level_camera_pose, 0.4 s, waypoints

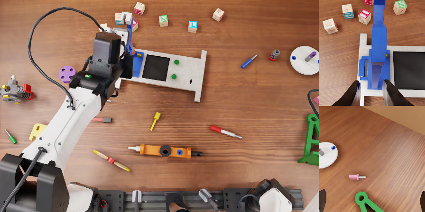R 516 650 179, 58 61 53, 67 0 -74, 95. L -119 716 379, 11 71 70, 99 1 -17, 25. Camera 886, -1 95 30, 100 1 0
R629663295558561553567500426095 L470679345511571570599501483025

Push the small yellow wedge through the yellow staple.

R628662295558562554568501426095 L470679344512571570598500483026
